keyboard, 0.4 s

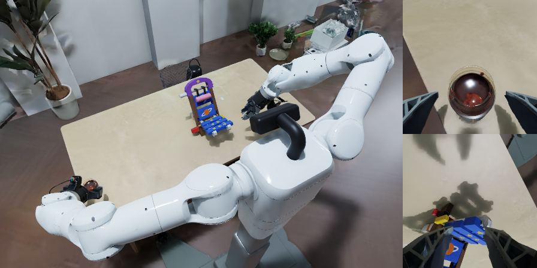R 192 937 859, -50 87 1, -17 -8 -98, 36. L -455 1032 540, 5 71 71, 100 0 -7, 78. Camera 1099, 0 78 62, 100 0 0

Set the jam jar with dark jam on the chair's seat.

L> f1 w1 x55
